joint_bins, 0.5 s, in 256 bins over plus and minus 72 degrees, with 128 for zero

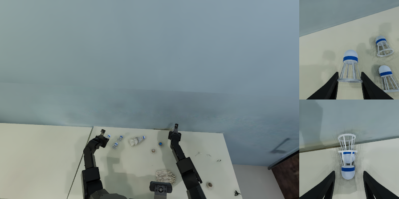R joints -41 2 31 -54 -21 -31 51, 642 -135 36, 63 -9 -77, -13 -99 0, 45. L joints 25 -32 14 60 26 -45 -50, 533 442 65, 68 -25 -69, -34 -94 0, 35. Camera -78 41 1257, 68 5 -73, 8 -100 1

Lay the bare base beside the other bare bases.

128 126 127 137 126 132 120 111 128 128 124 118 119 127 143 68
